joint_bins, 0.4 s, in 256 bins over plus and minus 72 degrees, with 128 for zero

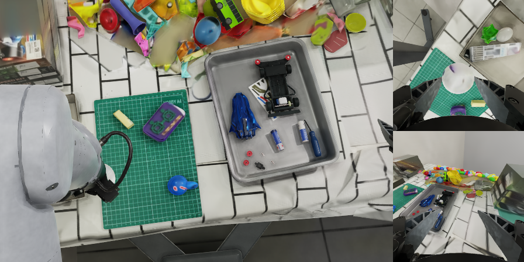R joints -14 21 -20 -112 71 1 19, 356 -385 202, 74 34 -58, 40 -92 -2, 78. L joints -32 -95 94 -115 46 0 10, 308 202 79, -1 -1 -100, 75 66 -1, 67. Camera 155 14 997, 24 -2 -97, -9 -100 0

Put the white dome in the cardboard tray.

128 128 128 128 128 128 128 255 141 135 145 159 161 140 149 182
